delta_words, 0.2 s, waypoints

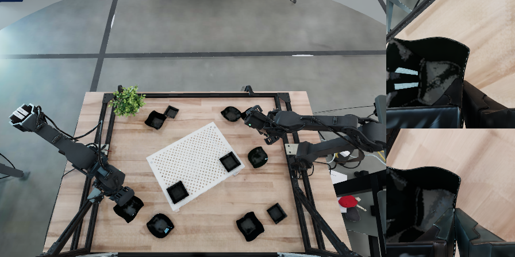R 297 848 424, 1 84 55, 58 44 -68, 1. L -279 813 79, 18 83 -52, -79 44 43, 1. Camera 930, 0 91 43, 100 1 0

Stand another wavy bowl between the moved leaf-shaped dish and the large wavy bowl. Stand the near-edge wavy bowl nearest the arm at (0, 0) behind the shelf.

R right 1 tipaway 0 close 1 L right 34 up 101 away 105 ccw 34 close 1
